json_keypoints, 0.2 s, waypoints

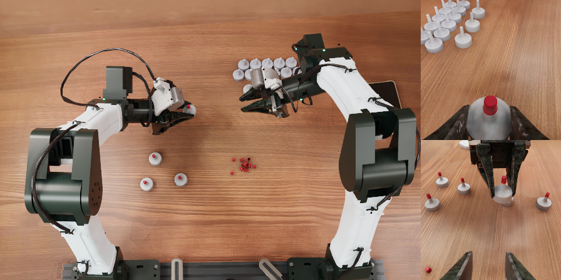R 383 -58 130, -10 90 -41, 99 11 -1, 27. L 387 83 86, 18 -87 -45, -98 -22 3, 32. Camera 27 9 911, 32 2 -95, -1 -100 -3
{"right": {"points": [395.5, -166.6, 179.5, 359.8, -60.6, 130.2, 406.5, -55.6, 129.6]}, "left": {"points": [365.7, 188.1, 140.7, 361.9, 77.8, 86.9, 412.4, 89.0, 85.4]}}

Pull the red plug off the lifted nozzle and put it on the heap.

{"right": {"points": [395.3, -166.6, 179.5, 360.1, -60.5, 130.1, 405.9, -55.6, 129.5]}, "left": {"points": [362.2, 152.1, 152.5, 360.5, 43.1, 98.4, 399.9, 50.4, 97.4]}}
